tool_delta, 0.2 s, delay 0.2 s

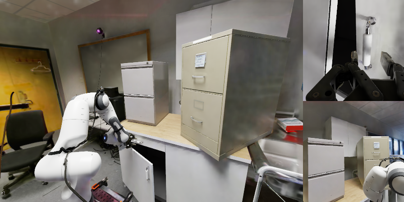R -194 683 1085, 55 53 65, 32 -85 43, 45. Camera 588, -1 24 97, 100 5 0

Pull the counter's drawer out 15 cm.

R507498518500501502499
